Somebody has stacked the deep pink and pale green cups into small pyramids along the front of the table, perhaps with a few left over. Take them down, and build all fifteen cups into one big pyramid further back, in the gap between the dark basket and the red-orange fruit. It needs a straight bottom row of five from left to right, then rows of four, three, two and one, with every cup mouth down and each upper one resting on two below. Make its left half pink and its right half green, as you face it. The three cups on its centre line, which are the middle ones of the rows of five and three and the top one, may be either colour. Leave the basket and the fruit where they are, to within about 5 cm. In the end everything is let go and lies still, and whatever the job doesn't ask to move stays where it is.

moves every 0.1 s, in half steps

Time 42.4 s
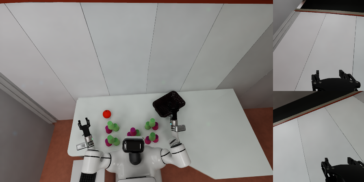C557 R569782403497445583590534526062e563780314 L380797372467459585593469521062e423782291

R498512504495498502500 L504500505495504502500
R497524505491494504500 L509502509491506504500
R494540511485492503500 L519508512486508506500
R494546512483492502500 L521510516482512504500
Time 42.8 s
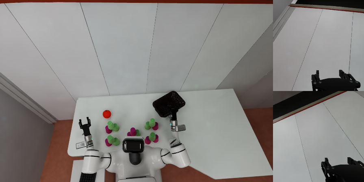C557 R568787404494451587589538527062e565779314 L383797374474464590595474516062e428782286

R484554514478492500500 L519508515478514504500e503498391
R476558515474492498500 L522508514472512506500e503494386
R465554515470492493500 L530512516470514505500e499488398
R464540517472492490500 L532516512470516505500
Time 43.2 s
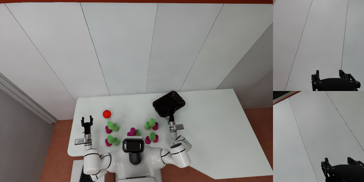C557 R562800407489470595589540523062e574773321 L388798378486479597598480510062e428781270

R458528512472494485500 L519516510470516509500
R449524507469494482500 L521514511471516512500
R451512504471494478500 L522516509471514512500
R453508503470494475500 L522514509471514512500
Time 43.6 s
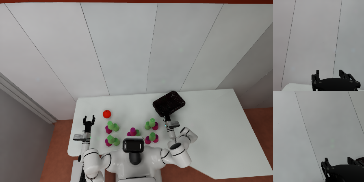C557 R551806407482494598593531519062e581762332 L393801381498498600599488502062e423777260

R454506498471494474500 L520514508471514512500e434464458
R456502497474494473500 L520512506472514515500e420458463
R461500493474492473500 L521512504470514514500
R462498491474492473500 L521510504472516515500
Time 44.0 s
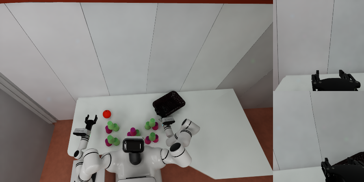C557 R542808405479518596597515519062e582748341 L398803383507518598600495494062e407768254

R467494490476492472500 L521510502472516515500
R469492486476490472500 L523508503472516515500
R474490482476488472500 L526504502472516515500
R476488481476488472500 L524504501474516516500
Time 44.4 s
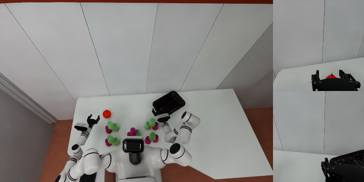C557 R536807401477539589597499525062e579733348 L403805383515538591599500484062e387752259

R480486478478486473500 L526502498474516516500
R482484475477484475500 L527500496474516516500
R489488469476482476500 L529498492474518516500
R490488468476480476500 L531498492475518514500
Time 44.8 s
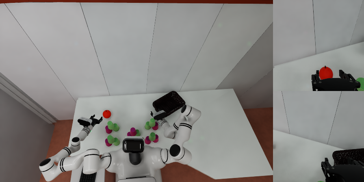C557 R532806394476559577591487538062e575715350 L410806381521557580596505472062e373729276

R493490467478478477500 L533498488475518514500
R491490466478476482500 L534496486476518512500
R496494464476474485500 L536494483476518512500
R496494464475472487500 L538494479477520510500
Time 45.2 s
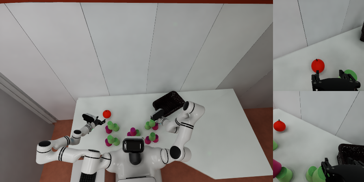C557 R531807385472575560581484557062e574697346 L417807376525573564591505459062e373709294

R500496466478472491500e497426462 L542492477477520509500
R500496470480474494500e504446466 L537494477480518508500
R496496482488480496500 L529492488488514505500
R500496487491486500500 L522494489492510503500
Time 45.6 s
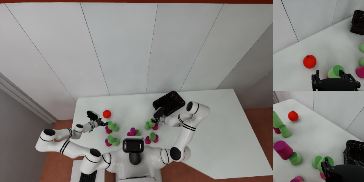C557 R530807379466583545569490571062e575687340 L424807371528581551586503449062e380696305

R502500483490486502500 L520498483492508503500
R508502484488488501500 L519498485492508503500
R506502488491492500500 L517496489494508503500
R505500496 L509496496497506501500
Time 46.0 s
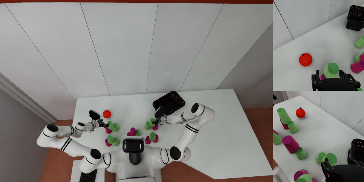C557 R531807376463585537564495577062e581687337 L427807368529584546583502445062e383692309

R503500495496496500500 L509496496497504501500
R504500493495494502500 L505500494496504503500
R506500492495494502500 L511498492495504502500
R509502491495494502500 L512500490496504500500
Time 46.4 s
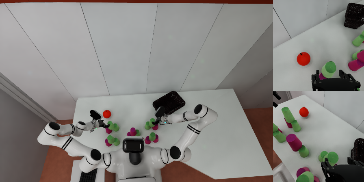C557 R531807374461586532561498579062e584687335 L428807367528586543582501443062e386690311

R506500492495494502500 L511498492496504500500
R509502496 L506500492
R505502498 L505498498
hold
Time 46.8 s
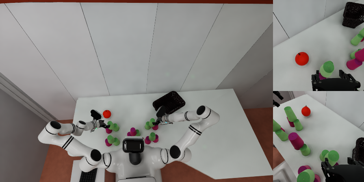C557 R532807373459587529559500581062e587688334 L429807366529587541581500442062e387689312

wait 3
L509508500
L515516501
L519532508
L517544516
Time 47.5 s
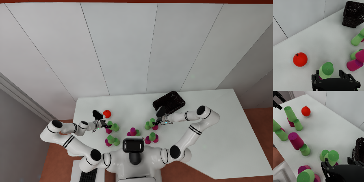C557 R532807373459587529559500581062e587688334 L432811367529587541581500442062e387693315

L515548519
L518546518
L513534514
L509524509
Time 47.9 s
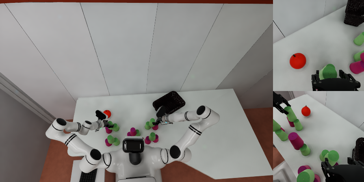C557 R532807373459587529559500581062e587688334 L434818370529587540581500442062e387701321

L503512506500500500474
L502504501500500500474
L500500500500500500483
L500500500500500500492
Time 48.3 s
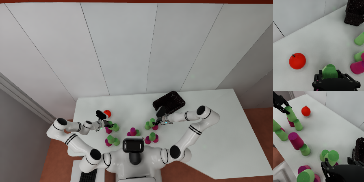C557 R532807373459587529559500581062e587688334 L435820371529587540581500442045e387702321

L500500500500500500492
L500500500500500500492
L505482507
L510466512
L525460526
L535468536
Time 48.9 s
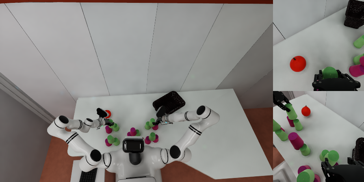C557 R532807373459587529559500581062e587688334 L437814374529587540582500442045e392696324

L547478547
L553488550
L557498550
L558504549
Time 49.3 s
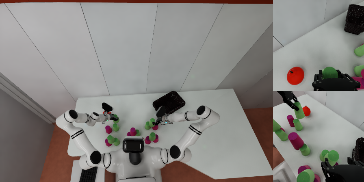C557 R532807373459587529559500581062e587688334 L447812384529587541582500442045e404694332

L557510546
L556514545
L556518543
L556522543
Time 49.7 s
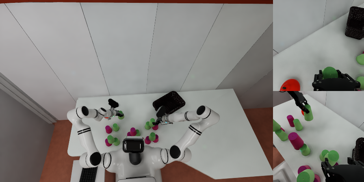C557 R532807373459587529559500581062e587688334 L458815394529587541582500442045e417697340

L556526540
L554528539
L553532537
L553536537
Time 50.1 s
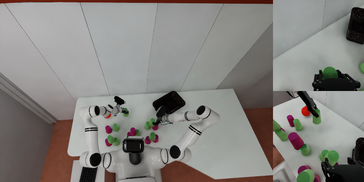C557 R532807373459587529559500581062e587688334 L466820402529587541582500442045e429702344

L550542533
L546540529
L530528516
L523526512
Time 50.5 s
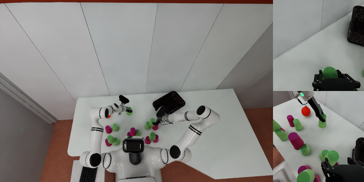C557 R532807373459587529559500581062e587688334 L475827408529587540581500442045e441711346

L520528513
L520530508
L515526506
L507516504
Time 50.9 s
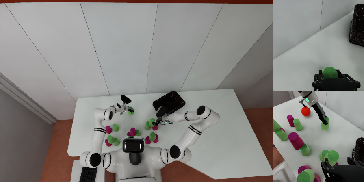C557 R532807373459587529559500581062e587688334 L478832411529587541581500442045e446717346

L504516500
L502516501
L503518499
L503516499
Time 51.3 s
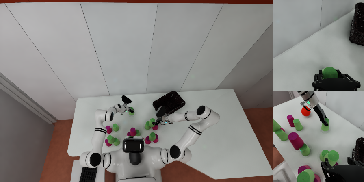C557 R532807373459587529559500581062e587688334 L479834412529587541581500442045e447720346

L503516499
L502516501
L501512498
L499506497
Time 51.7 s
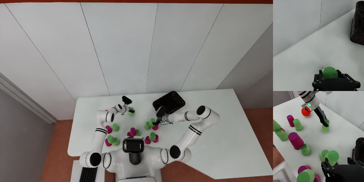C557 R532807373459587529559500581062e587688334 L480837412529587540581500442045e448723345

hold
hold
R498508499
R496516498
R487532502 L500508500
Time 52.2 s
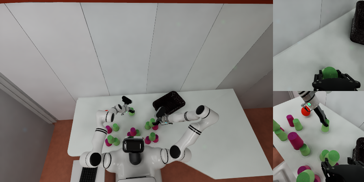C557 R531808373459586529559500581062e587689335 L479837412529587540581500442045e448723346

R480544512 L502516501
R476550515 L501518498
R477550510 L500516496
R481538506 L499510497
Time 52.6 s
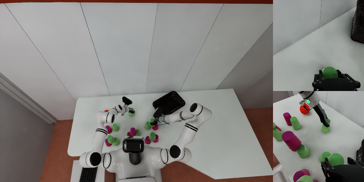C557 R527817377459586530558500581062e582697343 L480840412529587540581500442045e448726345

R487528502 L498508499
R495514502498502499474 L499504502502500501518
R498506499500502500474 L500502500500500500518
R497500501500500500482 L501500498500500500514
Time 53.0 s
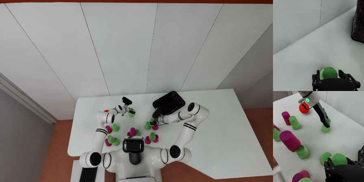C557 R526820377460587530559500581046e580699345 L480841412529587541581500442060e448727345

R499502497500500500491
R500502500500500500491
R498500499500500500491 L500498504
hold
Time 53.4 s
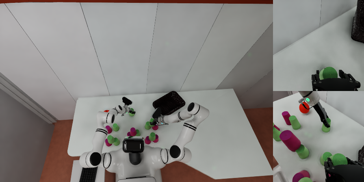C557 R526820377460587530559500581046e580699345 L480840412529587541581500442062e448727345

R498488504 L499492497
R499476506 L498486495
R498468517 L497470496500502500500
R495468527 L497464494
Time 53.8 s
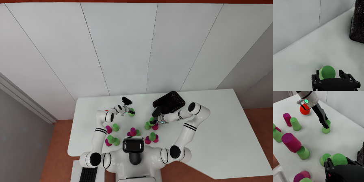C557 R525816378460587529559500581046e580696343 L479837410529587540581500441062e446722346

R493474539 L496452487
R492480545 L495442479499502502500
R491490543 L494436472499504502500
R489498539 L497434467501504503500
